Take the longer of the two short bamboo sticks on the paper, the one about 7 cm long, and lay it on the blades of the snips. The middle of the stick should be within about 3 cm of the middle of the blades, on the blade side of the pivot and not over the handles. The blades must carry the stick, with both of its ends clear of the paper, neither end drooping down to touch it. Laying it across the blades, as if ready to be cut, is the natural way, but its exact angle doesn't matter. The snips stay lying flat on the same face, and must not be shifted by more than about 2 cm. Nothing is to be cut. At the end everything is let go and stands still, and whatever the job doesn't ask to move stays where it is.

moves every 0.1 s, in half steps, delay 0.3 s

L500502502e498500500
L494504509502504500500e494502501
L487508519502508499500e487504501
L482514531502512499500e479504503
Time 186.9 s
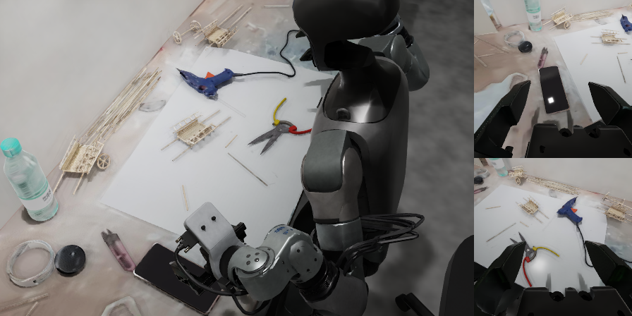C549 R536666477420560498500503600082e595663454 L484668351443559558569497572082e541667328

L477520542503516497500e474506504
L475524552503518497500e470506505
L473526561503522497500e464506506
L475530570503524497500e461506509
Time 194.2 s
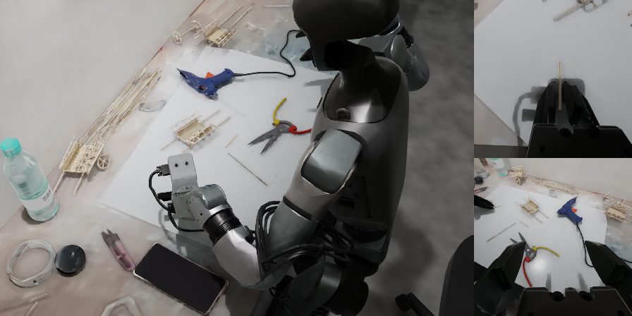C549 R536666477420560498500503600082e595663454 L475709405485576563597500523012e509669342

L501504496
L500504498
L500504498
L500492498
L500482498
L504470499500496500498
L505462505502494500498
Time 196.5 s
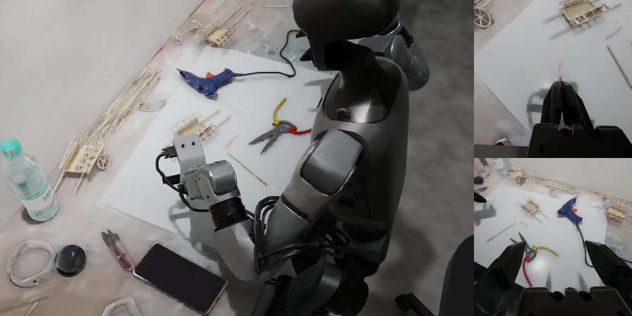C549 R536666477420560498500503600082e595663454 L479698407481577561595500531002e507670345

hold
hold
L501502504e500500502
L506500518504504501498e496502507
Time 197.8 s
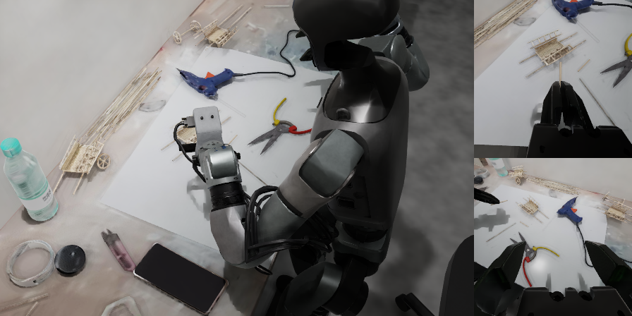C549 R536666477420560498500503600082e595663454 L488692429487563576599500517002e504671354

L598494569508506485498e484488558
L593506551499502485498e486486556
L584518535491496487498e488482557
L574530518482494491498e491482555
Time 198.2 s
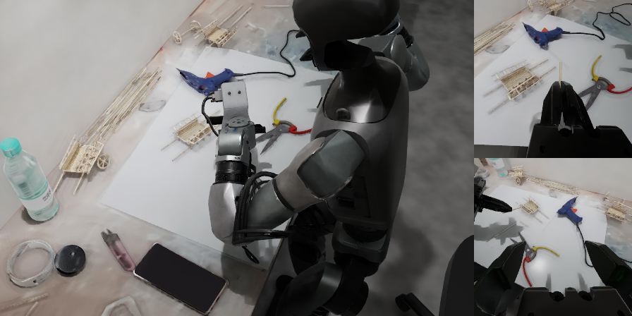C549 R536666477420560498500503600082e595663454 L503687445494554584599495510002e500670364

L563542503475492494498e494480552
L544548490471488499498e497480547
L531548483470486503498e498480541
L518546478471486507498e499482537
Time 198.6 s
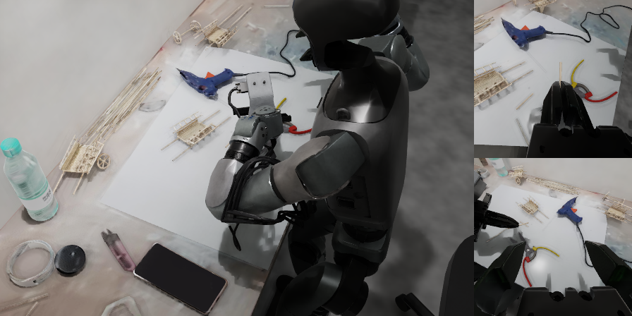C549 R536666477420560498500503600082e595663454 L516689451496558581599490512002e498667373

L510540476475488508498e501484529
L503532478479490509498e501488523
L501520486486494507498e503494515
L501510494493498502498e502496509
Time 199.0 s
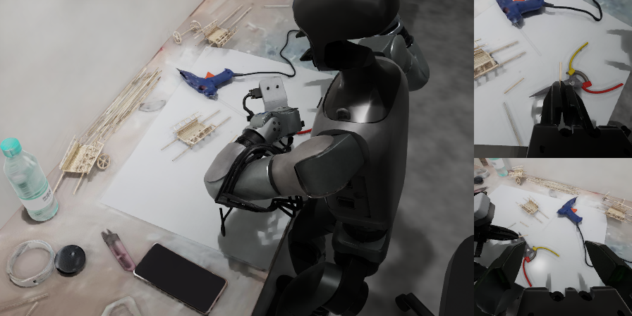C549 R536666477420560498500503600082e595663454 L521696449488570570598495521002e497663380

hold
hold
hold
L499498504
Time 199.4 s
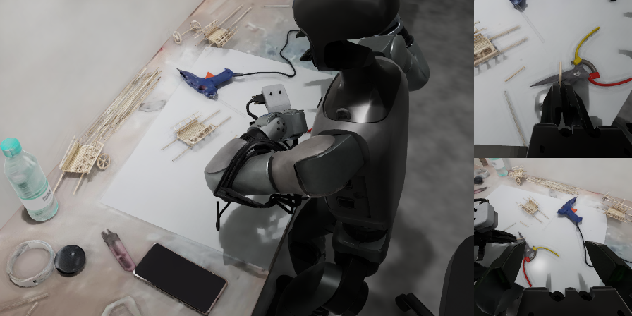C549 R536666477420560498500503600082e595663454 L522700446484575564597500525002e497662382

hold
hold
hold
hold
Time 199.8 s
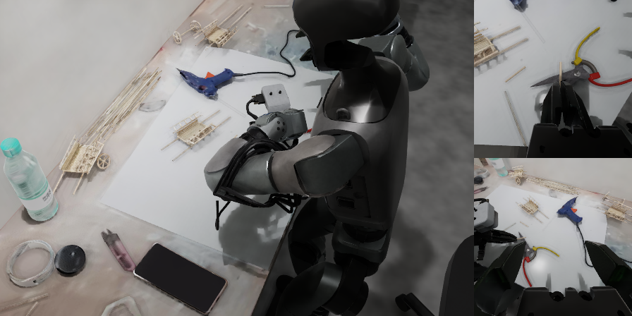C549 R536666477420560498500503600082e595663454 L521700446483575564597500525002e497662382

L500506502500494502498
L500510502498490500498
L498514501498486500498
L494514501500486500498
L496512501500488500498e517526496
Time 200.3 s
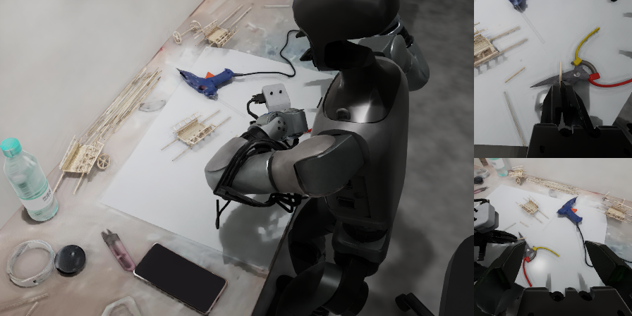C549 R536666477420560498500503600082e595663454 L522700447483575563597500526002e498662383

L496510501500490502498e517524496
L495506503501490502498
L493504504501490502498
L495506503502490500498
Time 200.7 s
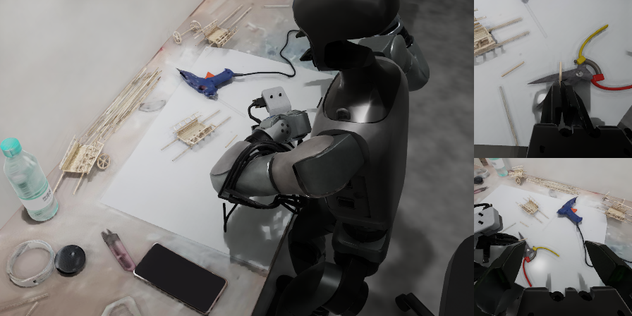C549 R536666477420560498500503600082e595663454 L522703447479577561594500533002e500665383

L497506503500492500498
L498506501500492500498
L498508500500492500498
L498508500500492500498e515518496
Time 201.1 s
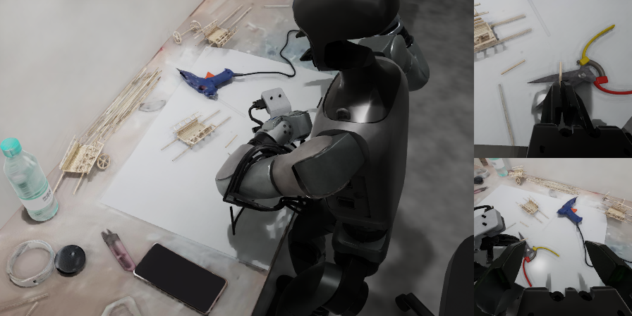C549 R536666477420560498500503600082e595663454 L521704447475576559593500538002e502668383

L500506500e514516495
L500504502
L497504503
L500506502
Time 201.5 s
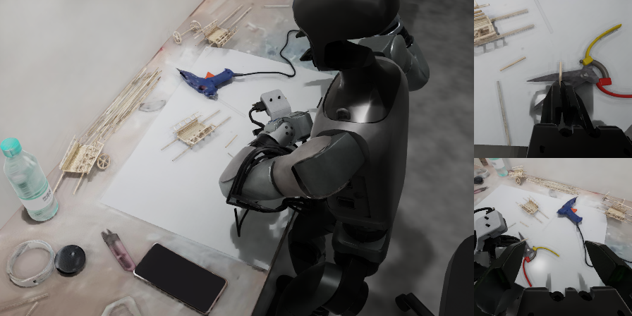C549 R536666477420560498500503600082e595663454 L521705447473577558591500542002e503669383

L502504500
L504502501
L502502499
hold
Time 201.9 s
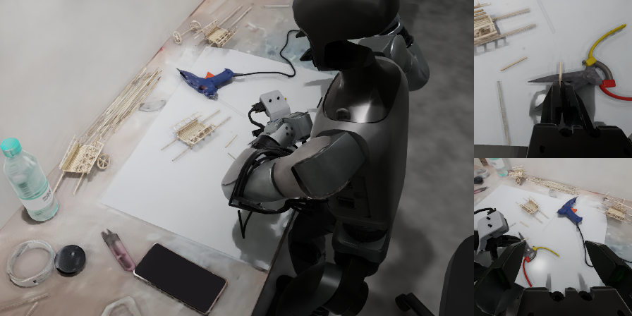C549 R536666477420560498500503600082e595663454 L520706447472577557590501543002e504670383

L504502499
hold
hold
hold
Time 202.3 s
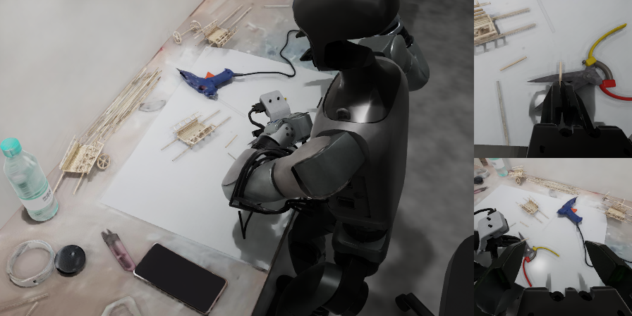C549 R536666477420560498500503600082e595663454 L520706447471577557590501543002e505670383

L502500500502500500514
L500500500502500500510
L500500500500500500506
hold
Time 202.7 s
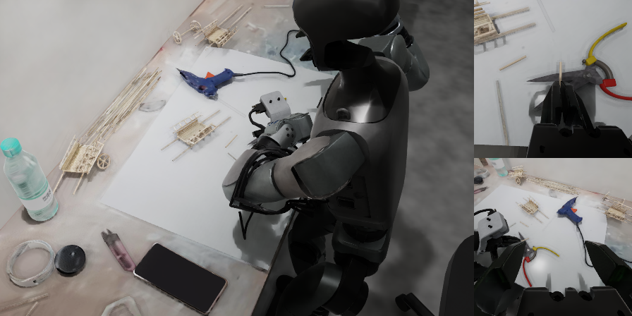C549 R536666477420560498500503600082e595663454 L520707447471577558590501543003e505671383

hold
hold
L500488500500500500504
L500476500
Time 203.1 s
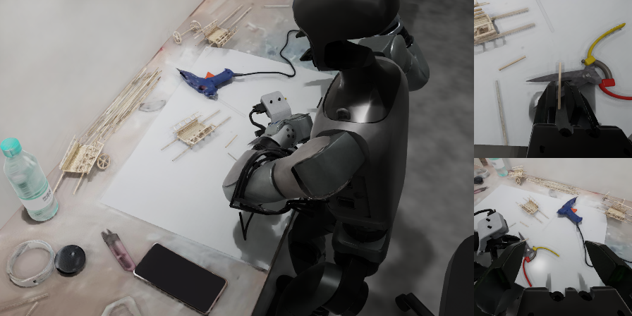C549 R536666477420560498500503600082e595663454 L521707447471576558590501543012e505671383

L500466502500500498540
L500464502500500498540
L502466500500500498527
L502466500500500500508
L502464500
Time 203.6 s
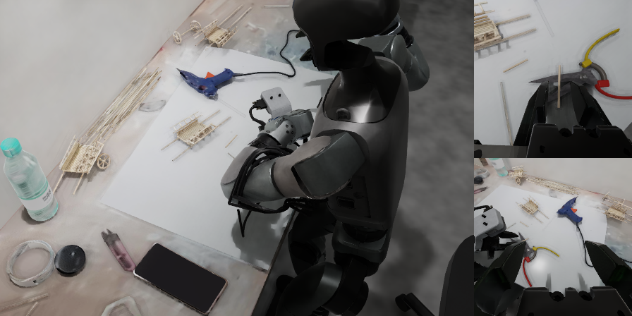C549 R536666477420560498500503600082e595663454 L521703447472576558590501543039e504669384

L500466500
L500478500e504504501
L502490500e506508499
L500496502
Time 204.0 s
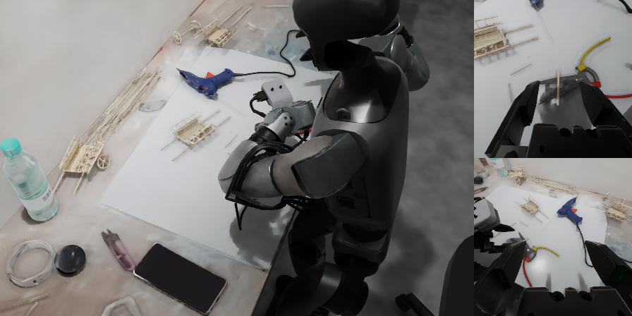C549 R536666477420560498500503600082e595663454 L521697447471576558590501543056e503668385

L495496503
L497496503
L498498501
hold
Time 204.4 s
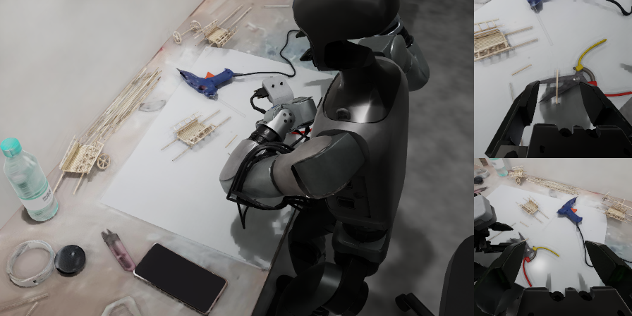C549 R536666477420560498500503600082e595663454 L521696447472577558591501542056e504668385

hold
hold
hold
hold
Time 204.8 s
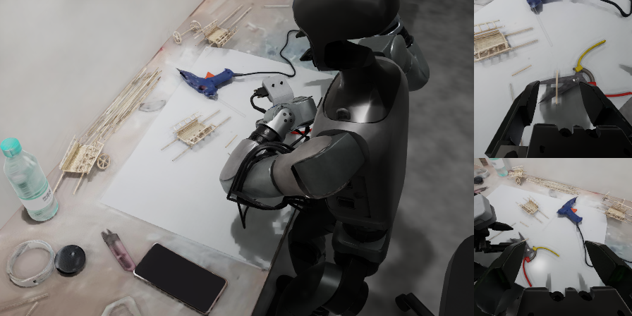C549 R536666477420560498500503600082e595663454 L521695447472576558591501542056e504668385

hold
hold
hold
hold
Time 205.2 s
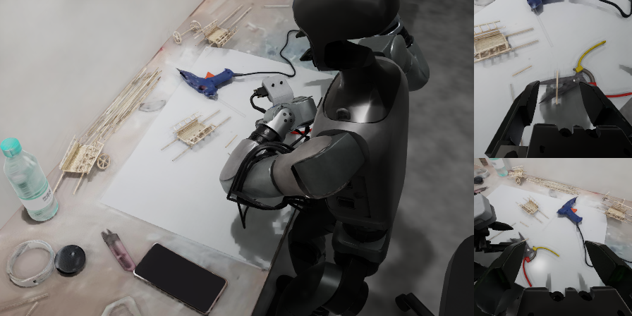C549 R536666477420560498500503600082e595663454 L521695447472576558590501543056e504668385

hold
hold
hold
hold
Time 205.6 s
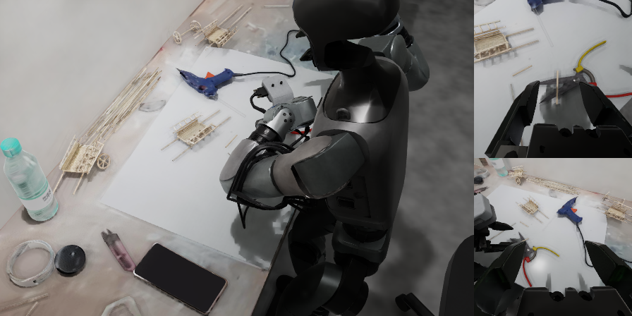C549 R536666477420560498500503600082e595663454 L521695447472576558590501543056e504668385

hold
hold
hold
hold
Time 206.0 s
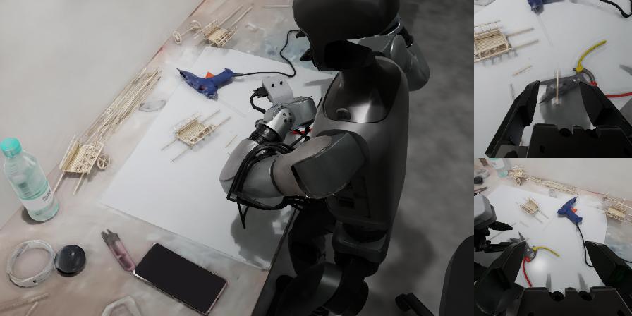C549 R536666477420560498500503600082e595663454 L521695447472576558590501543056e504668385

done
